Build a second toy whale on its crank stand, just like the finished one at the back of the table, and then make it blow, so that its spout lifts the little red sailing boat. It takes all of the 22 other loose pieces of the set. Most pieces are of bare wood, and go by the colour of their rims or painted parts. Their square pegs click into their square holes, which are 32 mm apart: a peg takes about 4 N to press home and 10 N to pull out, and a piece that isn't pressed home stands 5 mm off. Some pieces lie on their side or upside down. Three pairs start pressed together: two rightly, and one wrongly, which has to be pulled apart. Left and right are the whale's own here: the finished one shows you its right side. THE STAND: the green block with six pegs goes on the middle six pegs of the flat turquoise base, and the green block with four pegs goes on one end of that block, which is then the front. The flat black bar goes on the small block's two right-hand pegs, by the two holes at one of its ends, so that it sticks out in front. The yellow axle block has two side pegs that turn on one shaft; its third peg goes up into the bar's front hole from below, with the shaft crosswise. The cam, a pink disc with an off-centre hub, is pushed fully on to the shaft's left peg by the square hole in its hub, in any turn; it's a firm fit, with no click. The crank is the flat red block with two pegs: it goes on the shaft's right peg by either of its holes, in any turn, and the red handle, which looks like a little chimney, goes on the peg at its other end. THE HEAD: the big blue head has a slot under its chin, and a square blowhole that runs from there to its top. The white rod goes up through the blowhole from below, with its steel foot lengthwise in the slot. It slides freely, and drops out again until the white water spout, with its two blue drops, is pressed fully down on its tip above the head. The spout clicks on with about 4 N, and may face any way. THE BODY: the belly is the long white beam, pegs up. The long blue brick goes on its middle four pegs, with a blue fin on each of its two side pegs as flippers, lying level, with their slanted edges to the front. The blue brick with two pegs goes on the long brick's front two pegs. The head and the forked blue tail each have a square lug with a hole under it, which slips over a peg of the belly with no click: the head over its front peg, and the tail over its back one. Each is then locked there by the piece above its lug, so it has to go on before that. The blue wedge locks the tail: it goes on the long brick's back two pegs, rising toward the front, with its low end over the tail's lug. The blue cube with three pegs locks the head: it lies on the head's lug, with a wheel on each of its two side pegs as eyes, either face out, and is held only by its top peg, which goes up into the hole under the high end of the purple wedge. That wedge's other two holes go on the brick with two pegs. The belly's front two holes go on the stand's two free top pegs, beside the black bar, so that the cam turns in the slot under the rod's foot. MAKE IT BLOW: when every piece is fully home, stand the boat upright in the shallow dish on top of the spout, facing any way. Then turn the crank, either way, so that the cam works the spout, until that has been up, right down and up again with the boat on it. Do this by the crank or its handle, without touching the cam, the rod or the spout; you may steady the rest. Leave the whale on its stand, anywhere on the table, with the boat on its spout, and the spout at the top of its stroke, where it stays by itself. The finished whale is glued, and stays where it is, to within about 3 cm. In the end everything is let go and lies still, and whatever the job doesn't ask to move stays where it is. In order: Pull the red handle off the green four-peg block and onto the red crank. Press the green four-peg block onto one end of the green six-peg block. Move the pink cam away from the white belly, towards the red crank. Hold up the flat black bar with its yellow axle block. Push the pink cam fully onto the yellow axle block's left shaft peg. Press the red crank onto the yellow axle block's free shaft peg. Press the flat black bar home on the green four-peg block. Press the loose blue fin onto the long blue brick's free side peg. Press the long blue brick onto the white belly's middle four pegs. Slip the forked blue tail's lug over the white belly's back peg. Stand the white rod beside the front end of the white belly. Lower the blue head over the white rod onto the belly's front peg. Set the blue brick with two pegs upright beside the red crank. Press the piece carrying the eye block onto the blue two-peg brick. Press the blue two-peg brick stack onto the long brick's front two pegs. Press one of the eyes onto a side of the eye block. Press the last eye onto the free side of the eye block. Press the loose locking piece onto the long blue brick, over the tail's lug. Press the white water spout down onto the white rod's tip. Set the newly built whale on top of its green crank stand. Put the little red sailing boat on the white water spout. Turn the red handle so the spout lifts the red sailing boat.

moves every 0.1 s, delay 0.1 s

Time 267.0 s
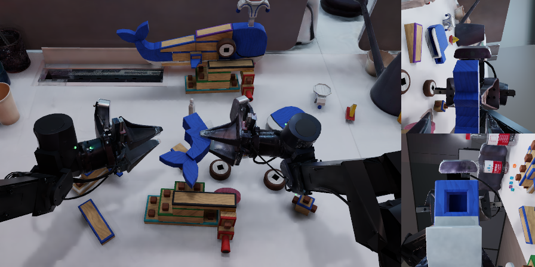C550 R501635360400491500491599506031 L482634362587511549517402493044

L511498507499499491500
L506499506500498494500
L505501506500498497500
L505502506
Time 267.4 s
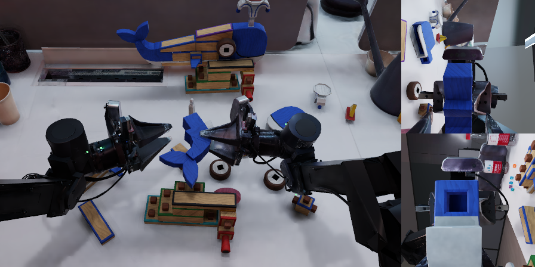C550 R501635360400491500491599506031 L486634363587504549509401493044

L505502506
L505503506
L505504507
L504505505
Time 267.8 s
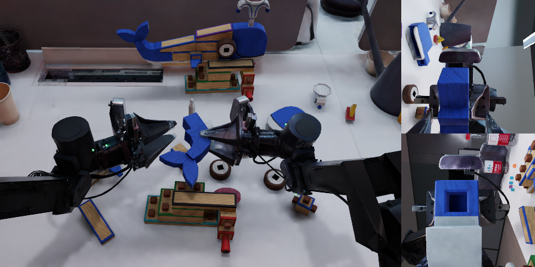C550 R501635360400491500491599506031 L488633365587503549508401492044

L501505504
L499505503
L499505503
L499505502
L498505503
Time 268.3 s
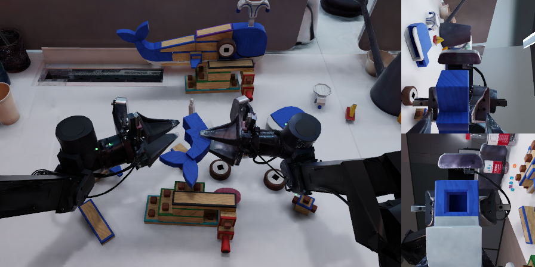C550 R501635360400491500491599506031 L489633365587503549508401492044

L499504502
L499502501
hold
hold
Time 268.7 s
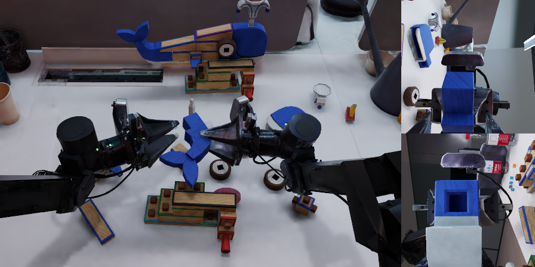C550 R501635360400491500491599506031 L489634365587504550509401493044

hold
L507500504
L512500507
L515501507
L512502505500499500500
L510501505
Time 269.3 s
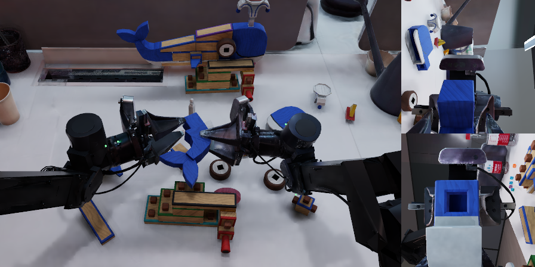C550 R501635360400491500491599506031 L493635368586504550509401493044

L508500504
L507500503
L507500503
L508501503
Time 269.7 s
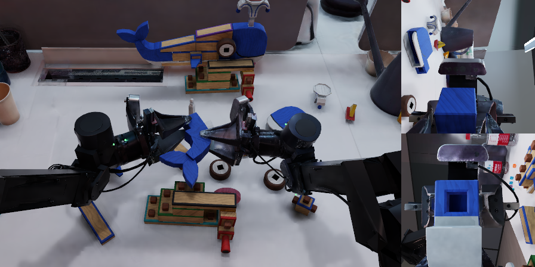C550 R501635360400491500491599506031 L495635370586504551509401493044

L508500503
L505500502500499500474
L502500500500499500474
L501500500500500499485
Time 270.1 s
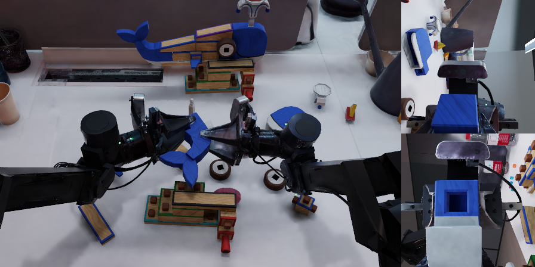C550 R501635360400491501491599506031 L497635370586504551509401494030

L501500500501500499488
L501499499501500499488
L501499499501500500488
hold
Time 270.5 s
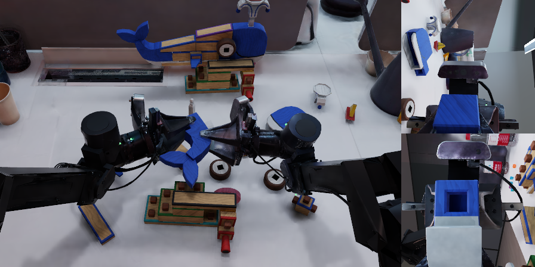C550 R501636360400491501491599506031 L497635371586504552509401493030

hold
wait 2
R500499500500500500514
R500500500500500500509
R500500500500500500505
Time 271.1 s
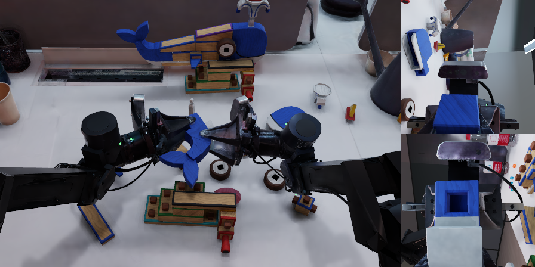C550 R501636360400491501491599506039 L497635370586504552509401493030

hold
L499499501
hold
R510501499
R520503499
R530504499
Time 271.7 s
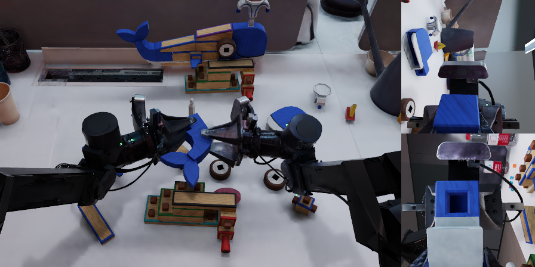C550 R504636360400491501491599506039 L497635370585504552509401493030

R535504499
R526497505501504500500
R517489512503508500500
R514481520506514500500 L490501495500503504490
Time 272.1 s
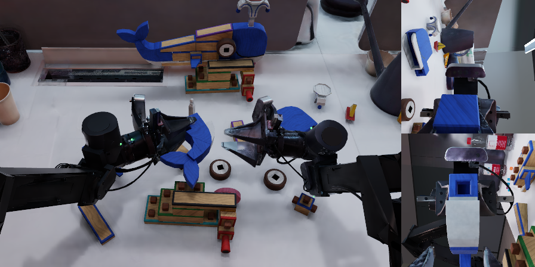C550 R514635362401491505491599507039 L497635370585504552509401493030

R518476526508518499500 L480503489499505509490
R523479527508520497500 L474504483500508515490
R524483525508520496500 L475506481501510518490
R524488521507519493500 L476510479500512520490
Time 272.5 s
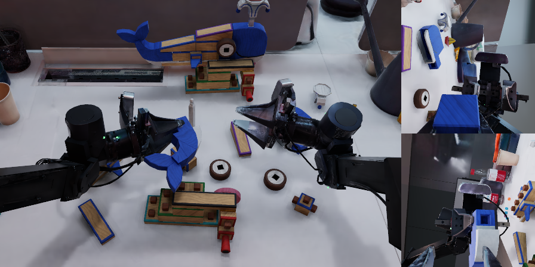C550 R521626371404492527497598518039 L488636367587517546523403492030

R525490519507519492500 L477510478499513521490
R526492516507518490500 L476509478500512521490
R527495514506518489500 L475510477500513520490
R528498510505517487500 L475510476499513520490
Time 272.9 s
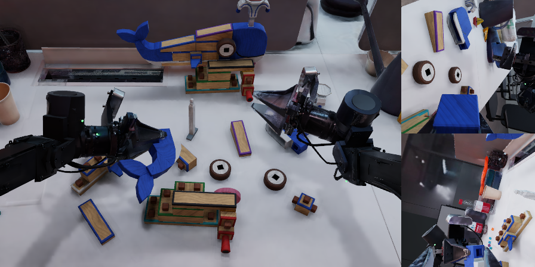C550 R530623377413499548513596525039 L479638361585540534546412487030

R528499507505516485500 L475510475499513519490
R528502503504514484500 L474509475499513519490
R529503501503513483500 L474509476499512520490
R529506498502512482500 L473511478498512520490
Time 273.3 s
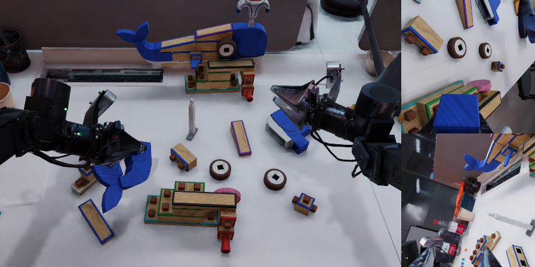C550 R541622379425512565535590525039 L469640354577560523564426479030

R529507495501511482500 L472513481498512520490
R528508492500510481500 L471515484497512520490
R529509490500509481500 L470517486497512520490
R528510486499508480500 L470517490497512520490
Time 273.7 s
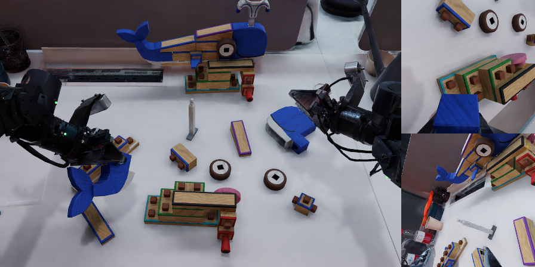C550 R551624377439527574558579519039 L458643351561578514577445468030

R528512484498507479500 L471518492497511520490
R527512481497505479500 L472518496497511519490
R527513479496504479500 L472519498497511519490
R527513476495503479500 L472519501497511520490
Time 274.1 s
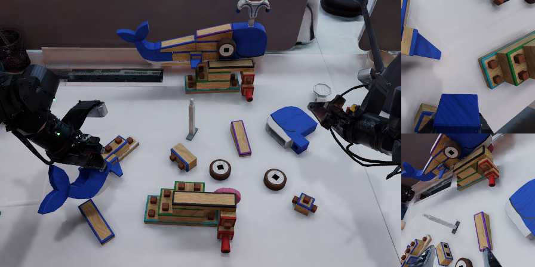C550 R561627371454543578577562512039 L448649352542591507583465457030

R526513474494502479500 L472519502497511520490
R525514471493501480500 L473520502497511520490
R524514469492500480500 L474521502497511520490
R523514467492499480500 L476522502497510520490
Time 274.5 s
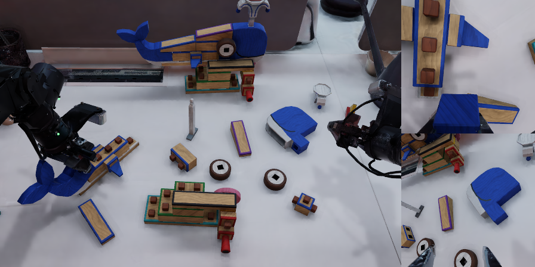C550 R571631361469559575591541505039 L437656355518598504584486447030

R522514466491498480500 L479523502497511520490
R514510478494498487500 L487515499497507513490
R512509477493498488500 L493514498497504507490
R512509475492497488500 L498514497498501503490
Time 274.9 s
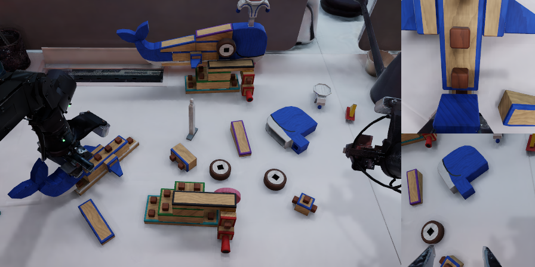C550 R577634351481569569597523505039 L432662357502600502580500439030

R512508476493498489500 L499515496497501502490
R510508479494497491500 L500511495497501501490
R508507481494497493500 L500506494
R507506483494497493500 L500503494
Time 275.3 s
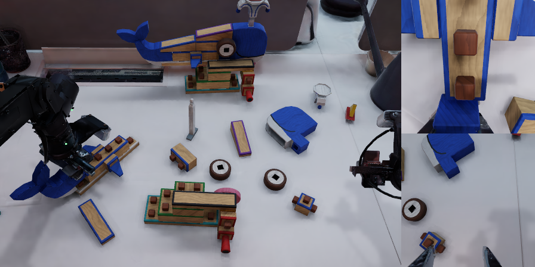C550 R581636343488576564599510506039 L431665358501600502579501439030

R506505486495498494500 L500503494
R504504490497499497500 L501502493
R503504491497499498500 L500502493
R502504491497498498500 L500502494
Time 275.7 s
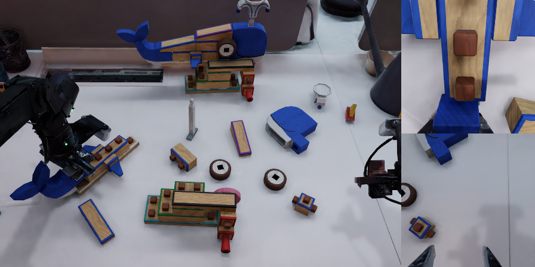C550 R583637340492579561600505507039 L431665357500600502579501439030

R503504491497498497500 L500501496
R503503491497498497500 L500501497
R503503491497499497500
R501503493497499499500
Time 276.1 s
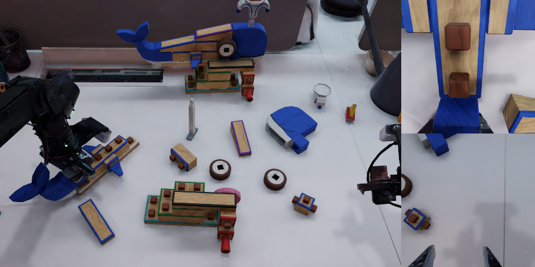C550 R584637337494581559600501509039 L431665356500600500579500439030

R500503496
R500503498
R500502499
hold
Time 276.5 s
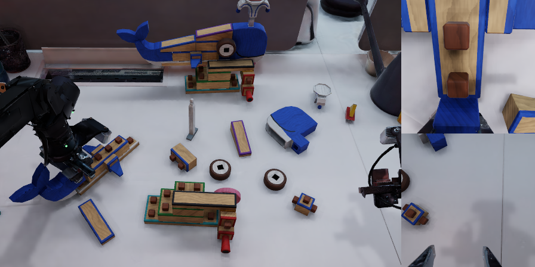C550 R585637336495582558600500509039 L431665356500600500579500439030

R499502499
R498501500
hold
hold
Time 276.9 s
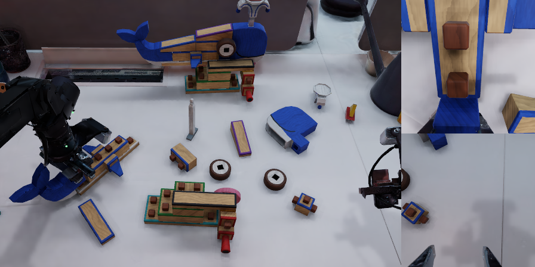C550 R585638336494582557600501509039 L431666356500600500579499439030

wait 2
L500502501
L500504501
L501504502
L502504503
L502504503
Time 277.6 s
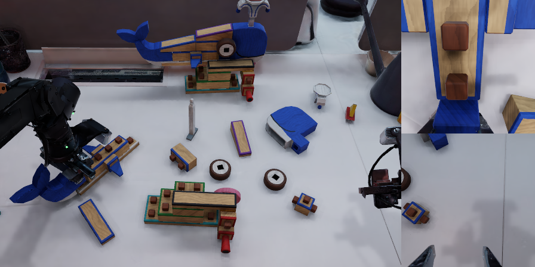C550 R585638336494582557600501509039 L432666356500600499579499438030

L502503504
L501502504
L501503504
L501503503
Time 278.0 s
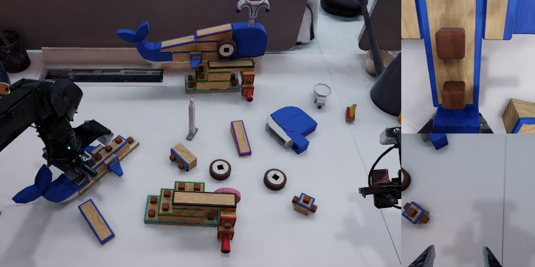C550 R585638336494582557600501509039 L432667356500600499579499438030

L500504503
L500505502
L500506501
L500506501
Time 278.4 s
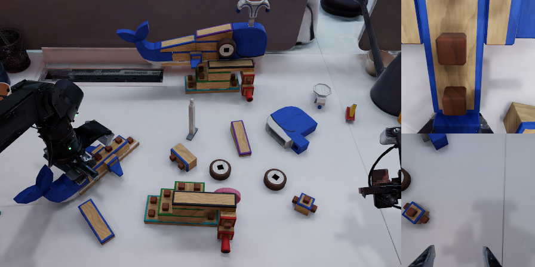C550 R585638336494582557600501509039 L432669357500600500578500438030

L499506501
L499504501
L500502501
L499502501
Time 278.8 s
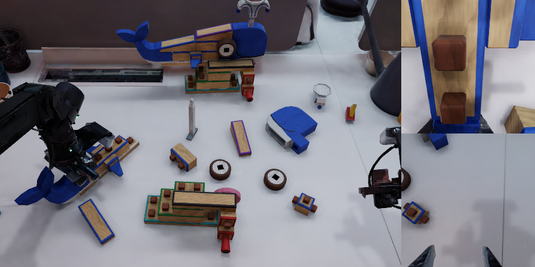C550 R585638336494582557600501509039 L432670357500600500578500438030

L499502501
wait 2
L500501501500500500514
L500501501500500500509
L500500500500500500506
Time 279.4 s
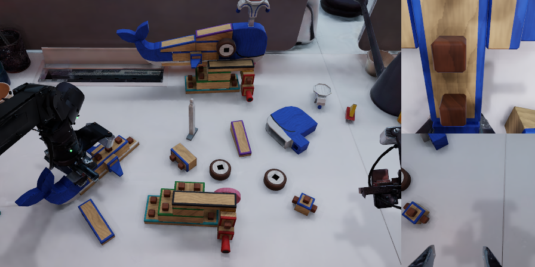C550 R585638336494582557600501509039 L432670357500600499578499438040

hold
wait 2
L500487500
L500475499
L504465501505499499487
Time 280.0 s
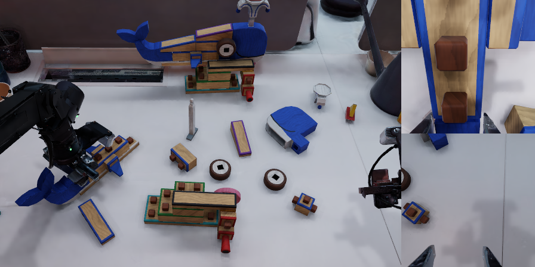C550 R585638336494582557600501509039 L432667357500600500578500438040

L507460501509497499487
L509464503510497499492
L519478508510497498500
L529490514511496497500
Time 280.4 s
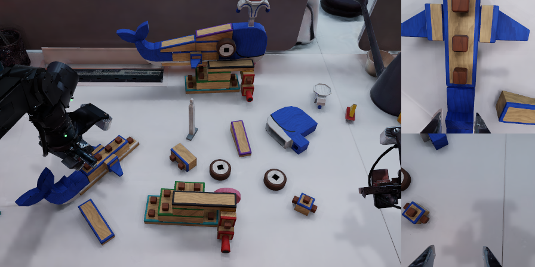C550 R585638336494582557600501509039 L435655359501599511580506441027

L536494519512496496500
L525495514509497497500
L524495514509496496500
L528496516510496496500
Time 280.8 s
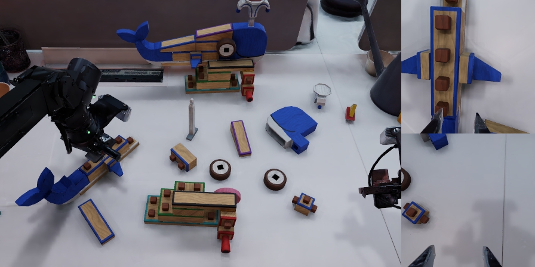C550 R585638336494582557600501509039 L446654364504597522583509445027

L535496520512496495500
L527497514509497496500
L524499515509496495500
L528500517509496494500
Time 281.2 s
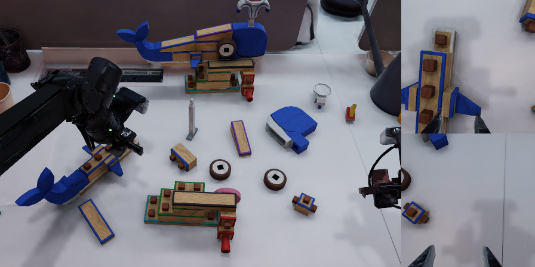C550 R585638336494582557600501509039 L457653370508594534585511449027

L535498521511496493500
L527499514508498495500
L525497516509497494500
L529497519510496493500
